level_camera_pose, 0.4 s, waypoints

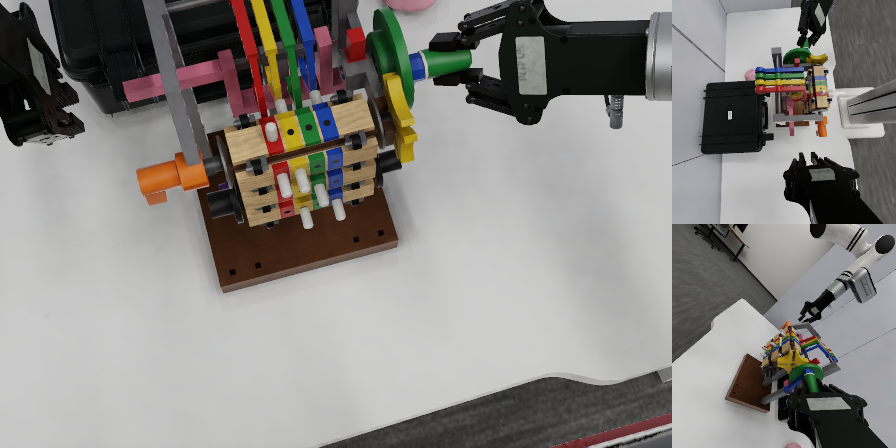R 84 571 330, -91 37 21, -17 -77 62, 20. L -183 542 276, 15 99 6, 27 2 -96, 18. Camera 822, 0 94 34, 100 0 0
R521643333409537521483423562020 L454636319515599506527502404018

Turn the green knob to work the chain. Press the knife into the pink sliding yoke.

R521643332409537520483423562007 L453635318516599507528502404017
